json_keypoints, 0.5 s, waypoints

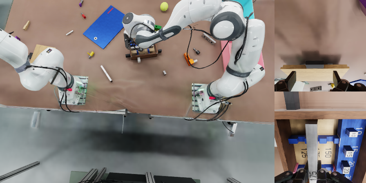R 325 -4 64, 7 -27 -96, 98 20 2, 14. L 224 920 86, -10 -70 -71, 99 -13 -1, 73. Camera -246 9 1035, 22 1 -98, 6 -100 0
{"right": {"points": [316.8, 28.1, 178.7, 308.5, -7.9, 63.3, 342.3, -1.0, 63.8]}, "left": {"points": [235.8, 1004.7, 170.4, 270.4, 914.3, 85.4, 177.8, 926.6, 85.9]}}

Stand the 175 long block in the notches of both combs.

{"right": {"points": [316.6, 24.0, 178.9, 314.9, -10.6, 63.6, 334.5, -6.6, 63.8]}, "left": {"points": [235.7, 1004.6, 170.5, 270.7, 914.5, 85.3, 177.6, 926.8, 85.8]}}
